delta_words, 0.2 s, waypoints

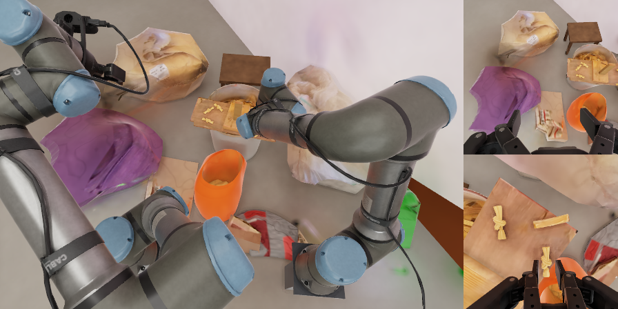R 146 939 655, 0 100 1, 37 1 -93, 28. L -328 539 534, 3 88 48, 100 1 -7, 87. Camera 972, 2 87 50, 100 -2 0

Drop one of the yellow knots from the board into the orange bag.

R down 12 tipaway 0 close 1
